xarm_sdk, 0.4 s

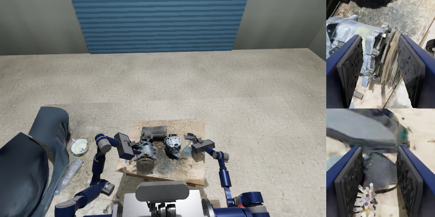R 631 -297 18, 76 22 -61, 28 -96 0, 28. L 441 142 238, 20 -54 -82, -94 -34 0, 30. Camera -119 6 1230, 68 -3 -73, -5 -100 0
right.set_servo_cartesian([631.3, -297.4, 17.6, 179.8, -52.4, 16.6])
right.set_gripper_position(272)
left.set_servo_cartesian([440.5, 141.7, 238.3, 179.8, -35.4, -69.8])
left.set_gripper_position(297)

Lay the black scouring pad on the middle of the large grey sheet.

right.set_servo_cartesian([627.7, -296.4, 25.4, 179.8, -52.4, 16.6])
right.set_gripper_position(0)
left.set_servo_cartesian([440.5, 141.7, 238.4, 179.8, -35.4, -69.8])
left.set_gripper_position(300)
